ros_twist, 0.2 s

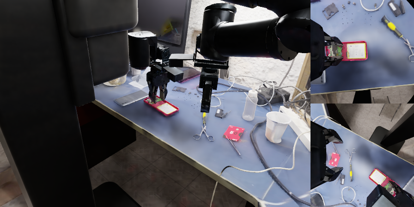R 201 -259 121, 0 0 -100, 87 50 0, 80. L 239 -5 31, 0 0 -100, -98 18 0, 37. Camera -393 -602 516, 62 60 -51, 70 -72 0

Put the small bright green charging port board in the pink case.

right_twist: {linear: {x: 0.000, y: 0.000, z: 0.000}, angular: {x: 0.00, y: 0.00, z: 0.00}}
right_gripper: {position: 0.079}
left_twist: {linear: {x: -0.002, y: -0.007, z: -0.017}, angular: {x: -0.03, y: -0.04, z: -0.04}}
left_gripper: {position: 0.030}
